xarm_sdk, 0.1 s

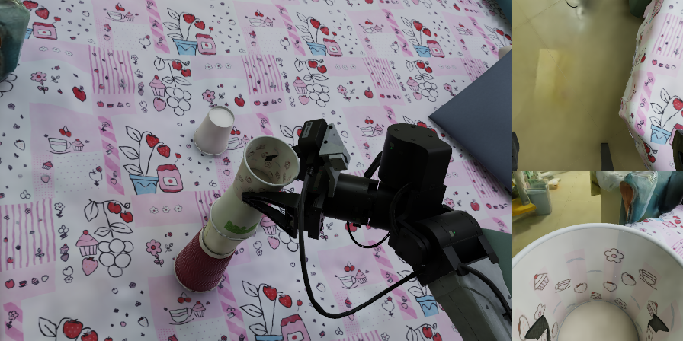R 281 -156 312, 71 59 -38, 64 -77 1, 62. L 269 277 322, 46 1 -89, 3 -100 0, 98. Camera 76 199 846, 32 -53 -79, -50 -80 33
right.set_servo_cartesian([280.6, -156.1, 311.8, 177.7, -67.7, 41.9])
right.set_gripper_position(533)
left.set_servo_cartesian([268.9, 277.3, 321.7, 179.7, -27.6, 1.8])
left.set_gripper_position(850)

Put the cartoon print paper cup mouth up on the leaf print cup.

right.set_servo_cartesian([281.0, -155.3, 314.7, 176.7, -67.9, 42.8])
right.set_gripper_position(846)
left.set_servo_cartesian([269.0, 277.3, 321.9, 179.8, -27.7, 1.7])
